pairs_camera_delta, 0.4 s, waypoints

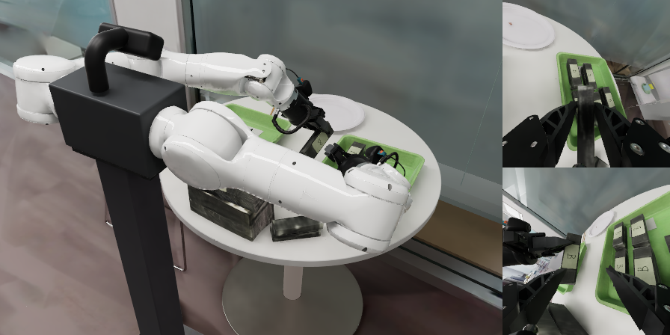R 232 -25 1270, -23 -29 93, 69 63 36, 65. L 203 -100 1342, 64 48 59, 64 8 -76, 22. Camera 922, -1 -80 -60

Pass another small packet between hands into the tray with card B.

R: position x=-66 y=-19 z=+22 rotation rx=+5.2 ry=-6.8 rz=+4.2 grip=+1 | L: position x=-26 y=-27 z=+36 rotation rx=-2.5 ry=-2.5 rz=-9.3 grip=-14
